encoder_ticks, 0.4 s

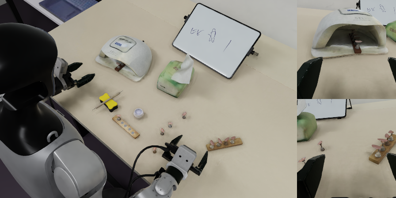R joints 14 -14 -18 -16 22 7 19, 287 -236 55, 99 9 -12, 8 -99 -10, 82. L joints 10 16 16 -13 -25 6 -23, 289 228 73, 98 -16 -8, -15 -98 11, 82. Camera -57 -358 739, 46 39 -80, 63 -77 -1
2210,1888,1849,1868,2303,2132,2264,82,2160,2229,2227,1898,1764,2117,1782,82

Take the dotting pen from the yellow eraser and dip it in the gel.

2210,1888,1849,1868,2303,2132,2264,82,2215,2204,2175,1833,1809,2118,1804,64
